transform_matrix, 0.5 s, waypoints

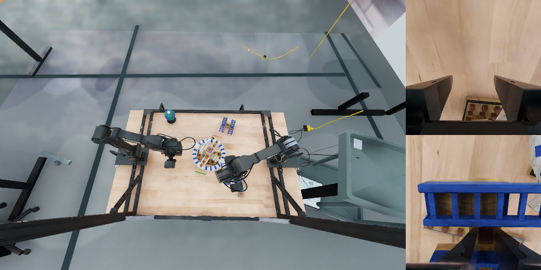R -134 -138 149, 0 -1 -100, 99 16 0, 13. L -4 204 75, 0 -26 -97, 100 -2 1, 55. Camera -290 22 1046, 41 1 -91, 2 -100 0
right matrix: -0.160 0.987 0.000 -0.134 0.987 0.160 -0.010 -0.138 -0.010 -0.001 -1.000 0.149; gripper: 0.013
left matrix: 0.019 1.000 0.004 -0.004 0.965 -0.017 -0.260 0.204 -0.260 0.009 -0.965 0.075; gripper: 0.055

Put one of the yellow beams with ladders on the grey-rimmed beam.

right matrix: -0.013 1.000 0.003 -0.068 1.000 0.013 -0.013 -0.200 -0.013 0.003 -1.000 0.126; gripper: 0.000
left matrix: 0.017 1.000 0.004 -0.005 0.965 -0.016 -0.262 0.204 -0.261 0.008 -0.965 0.075
